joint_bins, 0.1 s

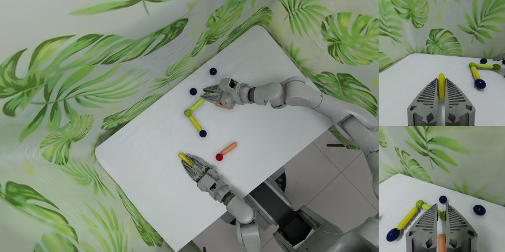R joints -43 -40 -25 -105 71 -62 -16, 640 -105 65, 59 41 -70, 43 -89 -16, 25. L joints 100 13 21 -140 -19 39 42, 478 155 49, 88 11 -47, 12 -99 0, 21. Camera 520 95 1160, 5 -5 -100, -68 -74 0

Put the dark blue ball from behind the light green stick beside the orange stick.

128 127 127 128 128 129 128 55 128 128 128 126 128 130 129 25
